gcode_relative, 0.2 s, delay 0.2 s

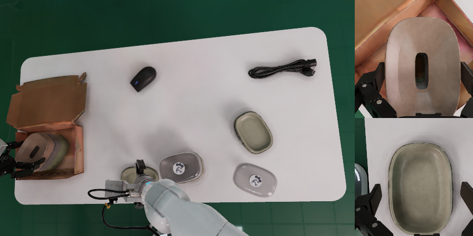R 348 84 29, -1 46 -89, 100 1 0, 103. L 450 425 109, 36 -25 -90, -57 -82 0, 96. Camera 456 -200 894, 13 16 -98, 2 -99 -16

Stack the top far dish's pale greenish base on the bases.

T1 G91 G1 X1.0 Y-0.6 Z-4.9 A0.0 B0.0 C0.0 S100.4
T2 G91 G1 X0.1 Y0.2 Z-1.2 A0.0 B0.0 C0.0 S83.0
